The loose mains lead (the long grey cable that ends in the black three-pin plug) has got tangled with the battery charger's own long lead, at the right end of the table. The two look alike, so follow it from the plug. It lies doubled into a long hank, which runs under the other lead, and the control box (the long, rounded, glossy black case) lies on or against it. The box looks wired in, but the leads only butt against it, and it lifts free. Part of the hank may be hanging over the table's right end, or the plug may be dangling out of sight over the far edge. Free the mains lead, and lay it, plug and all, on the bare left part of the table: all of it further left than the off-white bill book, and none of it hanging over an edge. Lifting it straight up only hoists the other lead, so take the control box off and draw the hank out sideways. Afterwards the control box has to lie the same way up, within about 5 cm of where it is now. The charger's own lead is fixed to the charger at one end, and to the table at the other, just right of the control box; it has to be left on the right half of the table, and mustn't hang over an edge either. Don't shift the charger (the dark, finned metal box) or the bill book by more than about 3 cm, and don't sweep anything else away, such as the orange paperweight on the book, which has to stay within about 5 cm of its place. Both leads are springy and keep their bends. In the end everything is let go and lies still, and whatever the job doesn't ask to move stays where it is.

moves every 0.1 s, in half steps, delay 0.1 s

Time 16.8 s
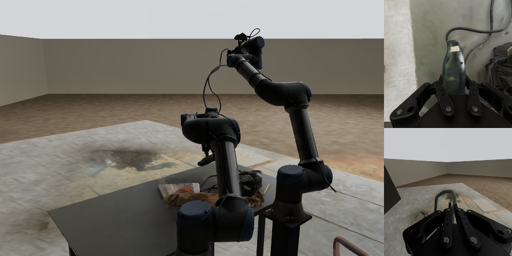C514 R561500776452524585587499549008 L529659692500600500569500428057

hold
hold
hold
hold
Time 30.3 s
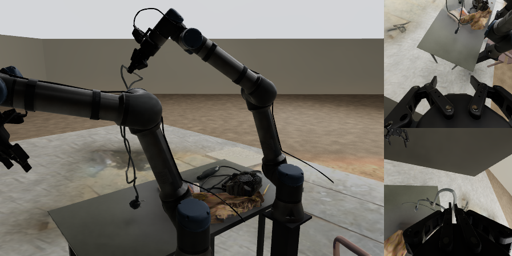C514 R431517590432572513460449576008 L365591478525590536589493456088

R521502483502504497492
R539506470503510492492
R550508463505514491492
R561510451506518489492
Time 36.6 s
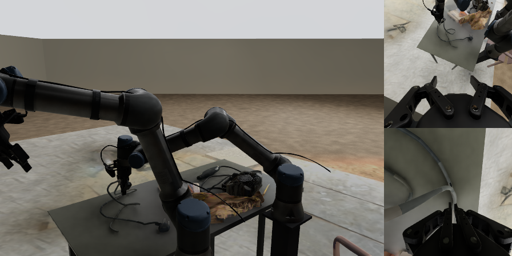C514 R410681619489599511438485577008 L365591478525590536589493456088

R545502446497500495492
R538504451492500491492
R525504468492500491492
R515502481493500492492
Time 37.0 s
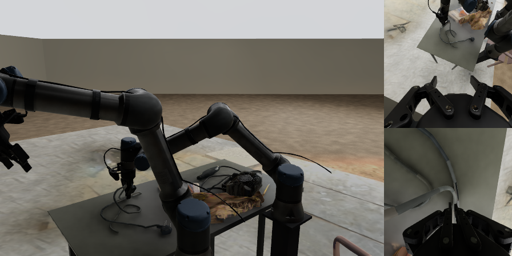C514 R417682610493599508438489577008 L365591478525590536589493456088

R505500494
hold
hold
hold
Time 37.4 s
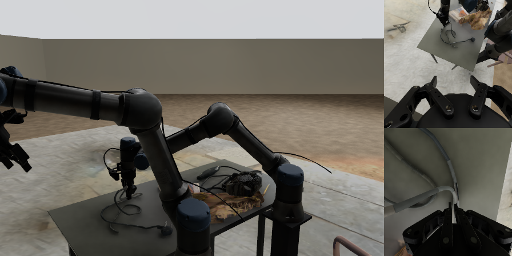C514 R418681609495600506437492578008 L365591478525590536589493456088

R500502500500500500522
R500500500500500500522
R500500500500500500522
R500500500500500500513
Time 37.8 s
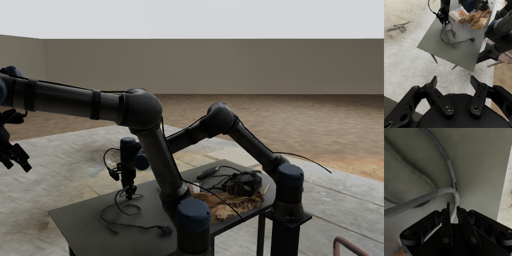C514 R418682609495600506437492578023 L365591478525590536589493456088

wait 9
R500498500
R500494500
R502474501
R500452503
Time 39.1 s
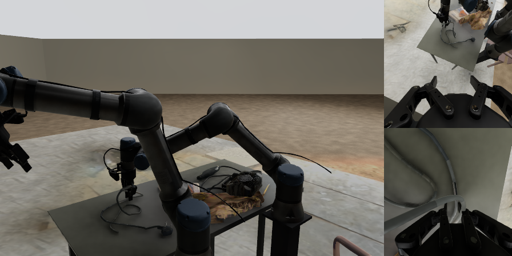C514 R419681609495600506437492578030 L365591478525590536589493456088

R499416504
R498398506
R499382504
R501380506
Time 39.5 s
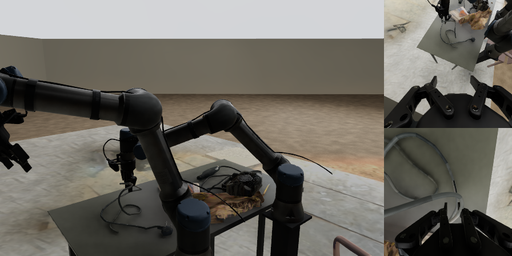C514 R419667609496600506437493578030 L365591478525590536589493456088

R512382507500504503500
R521386509500508503500
R554396512499520507500
R580404514498530509500
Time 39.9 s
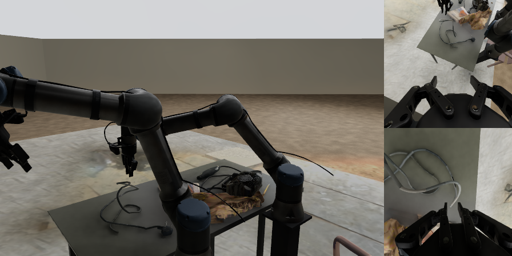C514 R421647611495600506440492580030 L365591478525590536589493456088

R612412519497540513500
R619416520498544516500
R628418521498546516500
R628418521498548516500
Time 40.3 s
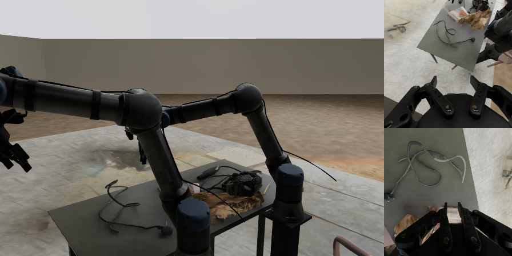C514 R441631614488599507463489592030 L365591478525590536589493456088

R628420521496548515500
R628420521498548516500
R628420521498546516500
R629420520498548516500
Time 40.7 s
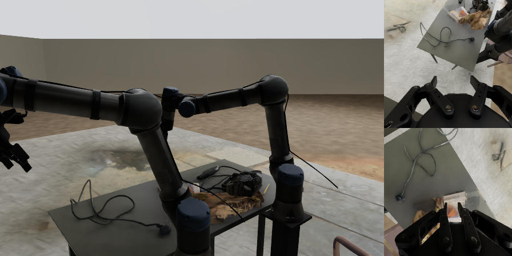C514 R465617618481598510493489599030 L365591478525590536589493456088

R629420520498548516500
R629422520496548515500
R626424520496546515500
R624426520497544513500
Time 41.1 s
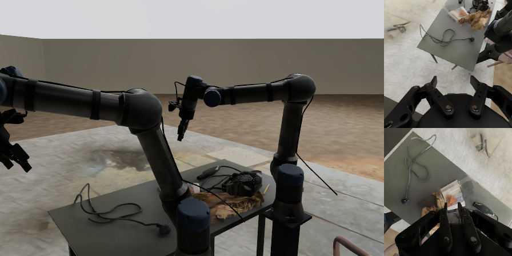C514 R489603621476596515525492597030 L365591478525590536589493456088

R600438518499536512500
R580452514500528510500
R545474507499516504500
R525486504500508503500
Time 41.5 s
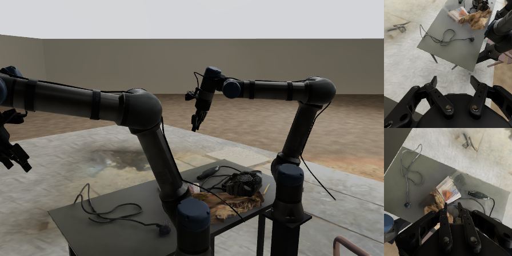C514 R507592624472594520547495588030 L365591478525590536589493456088

R504496501
hold
hold
hold
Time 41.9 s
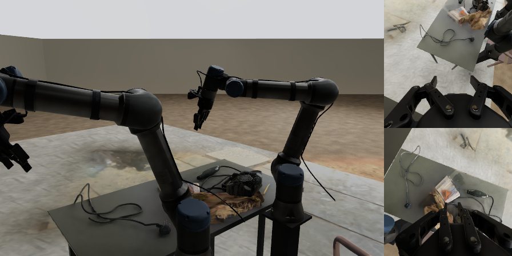C514 R508591625472594520547495588030 L365591478525590536589493456088

L502500501498498499500
L503502505498496499500
L518516522494486498460
L534528541491478498460
L557544570486464499460
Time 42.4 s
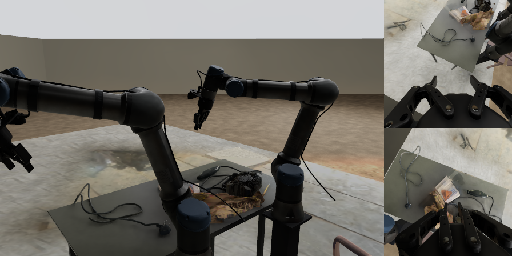C514 R508591625472594520547495588030 L367593480524591535592491461080

L570554585480456500468
L584566601477450500483
L584568601476448499493
L585568602477448497500
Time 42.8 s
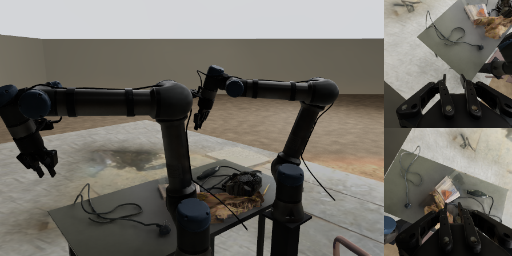C514 R508591625472594520547495588030 L379603496515595529599487489040

L586566601477446497500
L586568601476448499500
L588568602476446499500
L586570601476448499500
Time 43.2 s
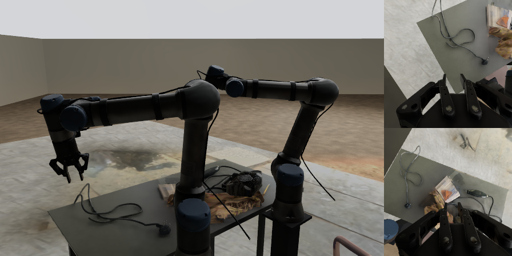C514 R508591625472594520547495588030 L395616514508598518596487525040

L586570598477448497500
L583574585478452496500
L582578577481456495500
L580586560482462494500
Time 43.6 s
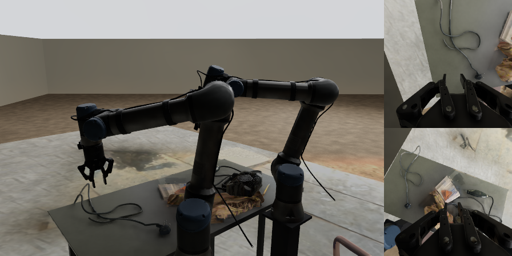C514 R508591625472594520547495588030 L411629532507600506582491556040

L578590553483466492500
L577592545485468490500
L578592546485468490500
L575590544486468492500
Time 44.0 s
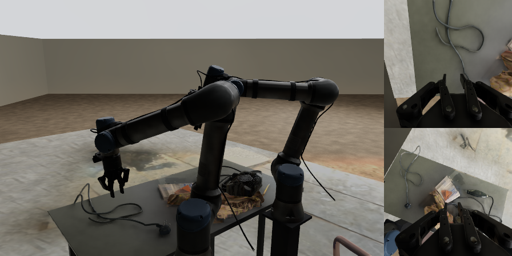C514 R508591625472594520547495588030 L426645541511599497567495574040

L572590544486470492500
L560574534488476493500
L549558528489480494500
L527532514494488498500
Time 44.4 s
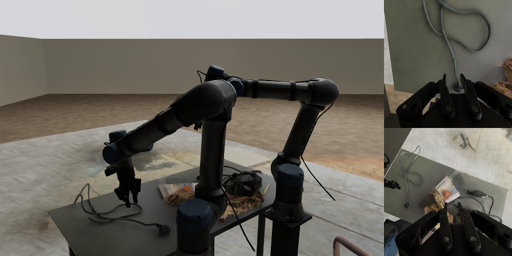C514 R508591625472594520547495588030 L438660549517598491553499585040

L514518508497494498500
L504506501
L502504501
hold
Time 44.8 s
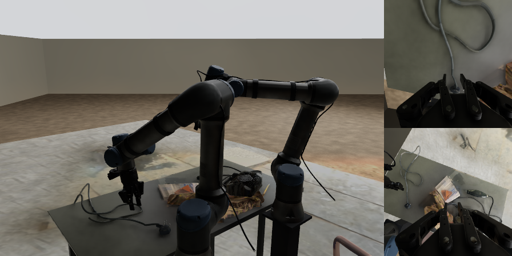C514 R508591625472594520547495588030 L440663550518598490549500587040

hold
L502504501
L504510501
L510532500
L516554500
L517566498
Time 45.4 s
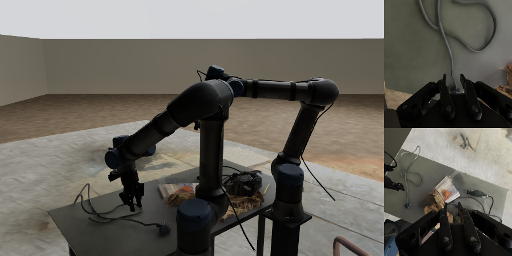C514 R508591625472594520547495588030 L441667550518598490549500587040

L517564498
L514554495500498500500
L512546497
L508538496
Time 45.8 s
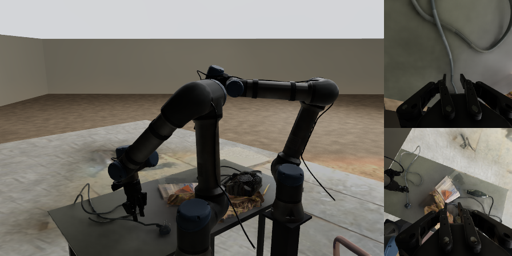C514 R508591625472594520547495588030 L444677550518598490549500587040

L508534496
L507522498
L504514498
L503506500500500500460
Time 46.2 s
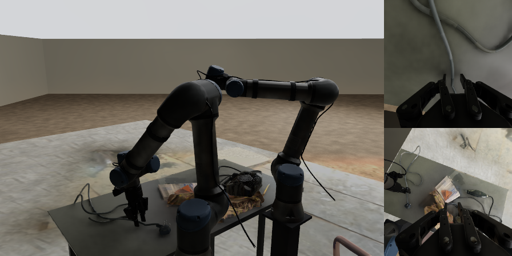C514 R508591625472594520547495588030 L445683549518598490549500587040

L503504500500500500460
L503502500500500500460
L501500498501500498475
L501500498501500498490
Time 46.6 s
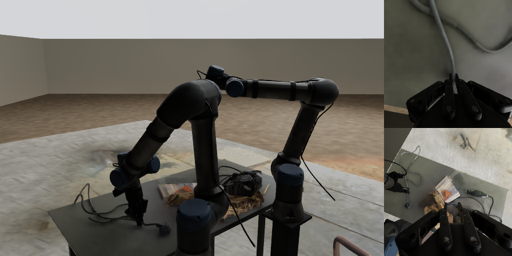C514 R508591625472594520547495588030 L445683549518598490549500587010

L501500498500500500492
L502500501500500500492
L500500500500500500492
hold
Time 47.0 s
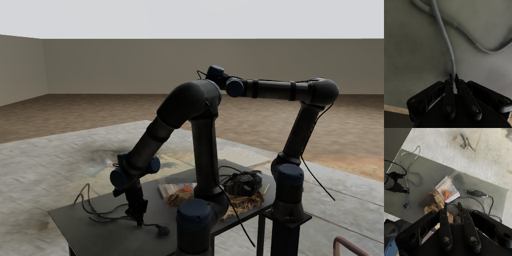C514 R508591625472594520547495588030 L445683549518598490549500587009

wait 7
L503500500
L503498500
L512494497
L523492493
L541492489498494499492
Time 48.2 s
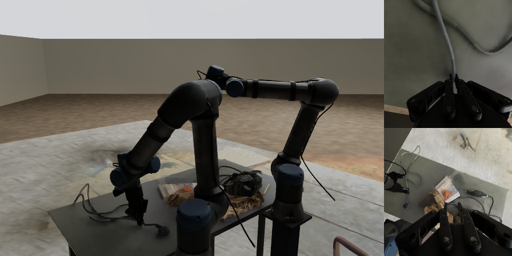C514 R508591625472594520547495588030 L446682549518598491549499587009

L552494485498490499492
L562498485500484500492
L565502485500482500492
L565504485500482500492
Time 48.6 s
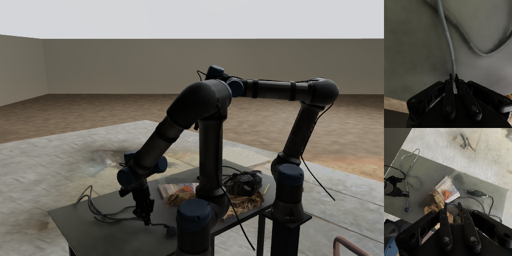C514 R508591625472594520547495588030 L455681546519598492542500591009

L566504483498482499492
L558504484500484500492
L550504488500486500492
L531502493500492500492
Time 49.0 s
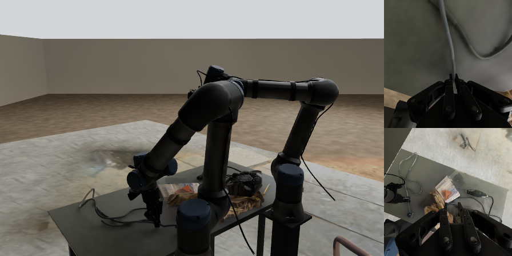C514 R508591625472594520547495588030 L466682544519598493532500595009

L518502496
L507502498
L504502498
hold
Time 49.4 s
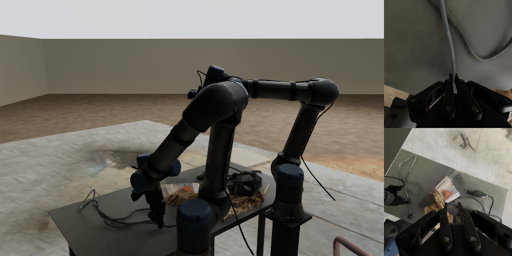C514 R508591625472594520547495588030 L469682543519598494530500595009

hold
L503500500498500499523
L503500500498500499523
L502500501500500500523
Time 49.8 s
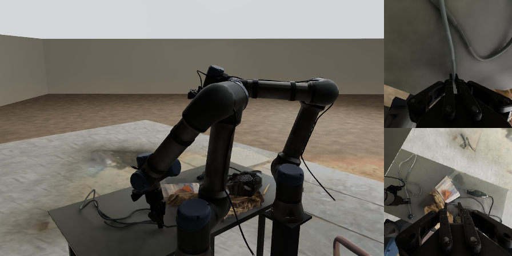C514 R508591625472594520547495588030 L469682543520598494530500595013

L497500500500500500514
hold
hold
hold
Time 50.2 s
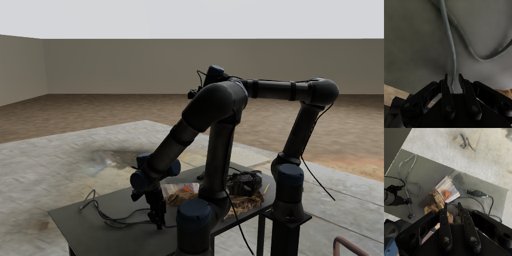C514 R508591625472594520547495588030 L469682543520598493530500595032

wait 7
L500496500
L500492500
L496466502
L493444502
L486412505
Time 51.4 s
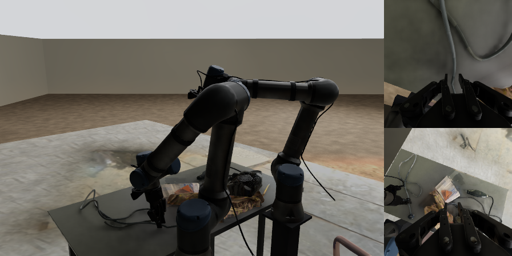C514 R508591625472594520547495588030 L469679543520598493530500595032

L485398503
L475384506503504505500
L469382504505506509500
L454380504509514517500
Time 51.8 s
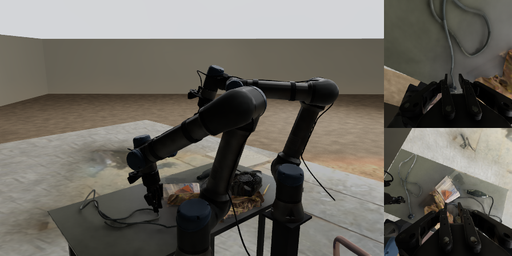C514 R508591625472594520547495588030 L465660544519598494531500595032

L442378503511518521500
L434376504514524524500
L432374503514524524500
L434376504515524527500
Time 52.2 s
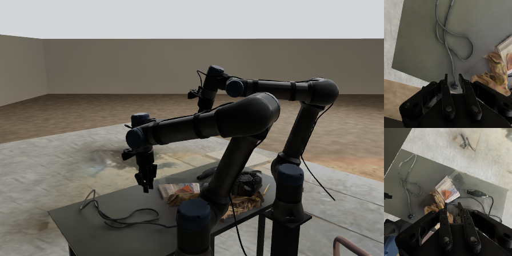C514 R508591625472594520547495588030 L454637545505600500543498590032

L434376504515522527500
L434376504515522527500
L434376504516524525500
L445392503513520523500
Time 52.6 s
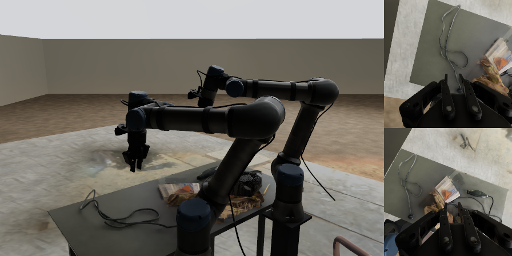C514 R508591625472594520547495588030 L442614545489599510556498583032

L453408501511518519500
L473446502506510512500
L486472502503506505500
L496494502
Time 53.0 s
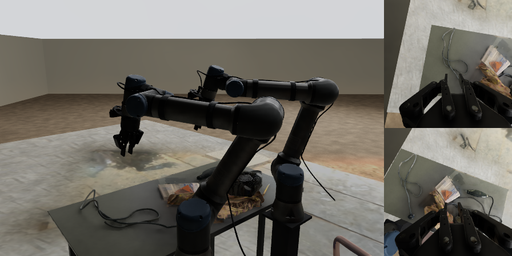C514 R508591625472594520547495588030 L434599545480596517564500577032

L499496502
hold
hold
hold
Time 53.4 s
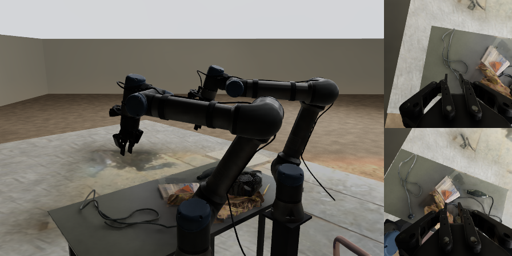C514 R508591625472594520547495588030 L434599546480596517564500577032

hold
hold
hold
hold
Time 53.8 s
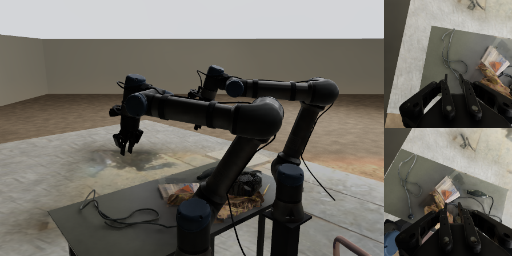C514 R508591625472594520547495588030 L434599546480596517564500577032

hold
hold
hold
hold
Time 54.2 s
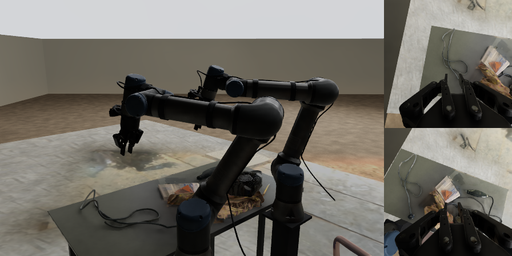C514 R508591625472594520547495588030 L434599546480596517564500577032

hold
hold
hold
hold
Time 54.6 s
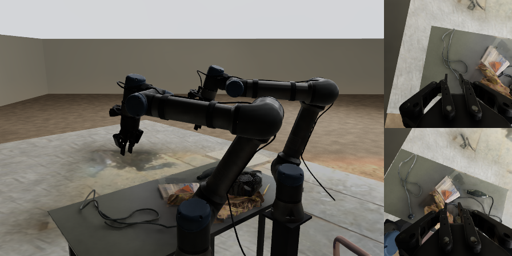C514 R508591625472594520547495588030 L434599546480596517564500577032

done
